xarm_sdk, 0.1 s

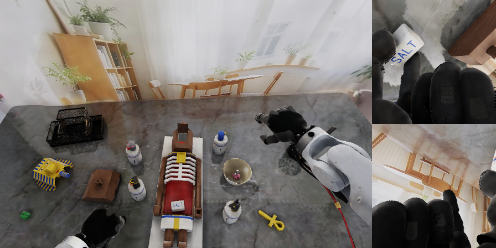R 547 -270 168, 32 40 -86, -93 -5 -37, 40, tips -22 -125 218, -7 -168 203, -6 -114 116, 1 -118 100, 4 -112 83. L 287 209 19, 0 0 -100, 97 -23 0, 22, tips -11 151 194, -4 172 185, -14 134 98, -5 130 90, 3 129 80. Camera 98 -12 714, 66 -1 -75, -1 -100 0
right.set_servo_cartesian([546.6, -269.8, 168.1, -156.6, 21.1, -78.3])
right.set_gripper_position(361)
right.move_thumb(-22.2, -125.2, 218.0)
right.move_index(-7.0, -168.3, 203.4)
right.move_middle(-5.7, -114.2, 116.1)
right.move_ring(1.1, -117.6, 99.7)
right.move_little(3.9, -112.4, 82.8)
left.set_servo_cartesian([287.1, 208.7, 18.9, -179.8, -0.1, 76.4])
left.set_gripper_position(203)
left.move_thumb(-10.9, 151.1, 194.1)
left.move_index(-3.6, 172.1, 185.0)
left.move_middle(-13.6, 134.3, 98.0)
left.move_ring(-4.9, 129.9, 90.4)
left.move_little(3.2, 128.5, 80.4)

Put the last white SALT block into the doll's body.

right.set_servo_cartesian([546.4, -269.7, 167.8, -156.6, 21.1, -78.2])
right.set_gripper_position(383)
right.move_thumb(-21.6, -125.4, 217.9)
right.move_index(-6.7, -167.9, 203.2)
right.move_middle(-5.8, -114.2, 115.9)
left.set_servo_cartesian([291.5, 204.5, 38.6, -180.0, -0.1, 75.7])
left.set_gripper_position(0)
left.move_middle(-13.5, 134.3, 98.2)
left.move_little(3.1, 128.6, 80.3)
